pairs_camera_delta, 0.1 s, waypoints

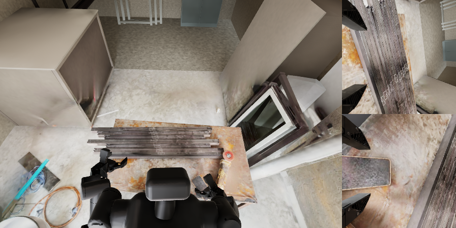R 212 486 1146, -32 11 94, 85 -41 33, 93. L -334 270 1101, 27 -23 94, 95 25 -21, 108. Camera 1231, 2 -62 -79

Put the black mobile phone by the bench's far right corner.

R: position x=-1 y=+10 z=+8 rotation rx=-0.5 ry=+0.2 rz=+0.5 grip=+1
